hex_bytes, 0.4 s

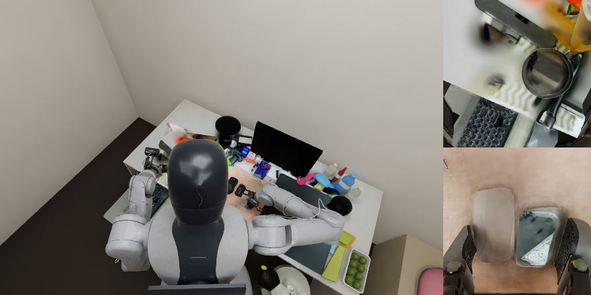R 195 1326 498, -29 94 18, 50 -1 86, 77. L -309 1127 643, 9 58 81, 99 2 -13, 121. Camera 1342, 2 83 55, 100 -2 0

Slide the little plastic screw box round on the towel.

7F88F38016D87FAB315ED800800800800800800000
